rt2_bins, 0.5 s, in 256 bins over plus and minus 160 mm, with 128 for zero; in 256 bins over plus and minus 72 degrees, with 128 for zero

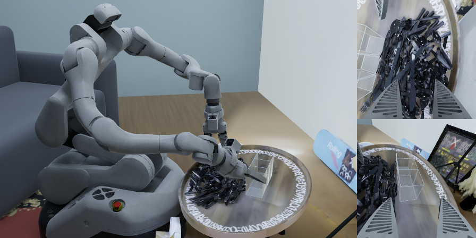R 631 -45 108, 38 68 -63, 93 -31 22, 114. L 451 130 98, 11 -9 -99, -98 -19 -9, 84. Base. Camera 840 -1507 889, -31 89 -34, 95 33 0

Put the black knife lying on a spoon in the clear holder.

0 132 132 130 128 128 129 14 140 123 136 129 126 127 100 128 128 128
